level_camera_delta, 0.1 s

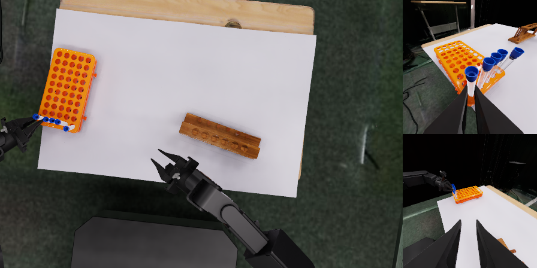R -113 1288 -13, -75 34 57, 61 0 79, 27. L -474 1442 94, 72 40 57, 62 -1 -78, 11. Camera 1507, 0 100 4, 100 0 0

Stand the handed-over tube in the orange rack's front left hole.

R500500500500500500501 L503499501500501500494
